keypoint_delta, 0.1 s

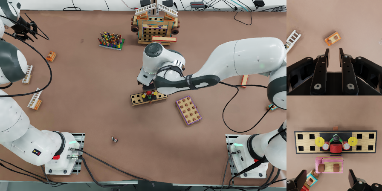R 35 928 395, 0 100 1, -98 0 -20, 83. L -643 834 639, 0 100 8, 77 -5 63, 23. Camera 1044, -1 95 33, 100 1 0

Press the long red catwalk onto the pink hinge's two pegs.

R502499499494502498502500499 L500500500503500503496500497
